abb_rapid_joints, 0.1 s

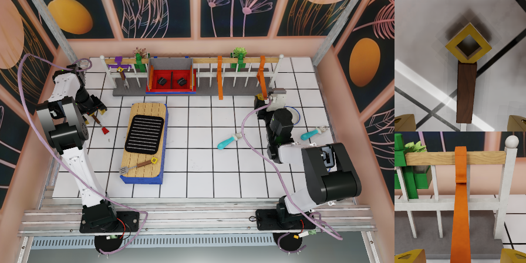R joints 9 86 25 56 10 1, 410 -268 165, 99 -1 -10, -1 -100 0, 48. L joints 16 130 107 -68 0 -26, 415 425 34, -3 0 -100, 67 -74 -1, 55. Camera -164 1 945, 48 0 -88, -1 -100 0
T_ROB_R: MoveAbsJ [8.6,86.2,25.1,55.8,9.6,1.1], vmax, fine, tool0;
T_ROB_R: g_MoveTo 48.1;
T_ROB_L: MoveAbsJ [15.9,130.0,106.6,-68.0,0.0,-26.0], vmax, fine, tool0;
T_ROB_L: g_MoveTo 54.8;

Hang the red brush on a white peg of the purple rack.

T_ROB_R: g_MoveTo 48.3;
T_ROB_L: MoveAbsJ [16.0,130.2,104.9,-63.1,0.0,-24.9], vmax, fine, tool0;
T_ROB_L: g_MoveTo 55.5;
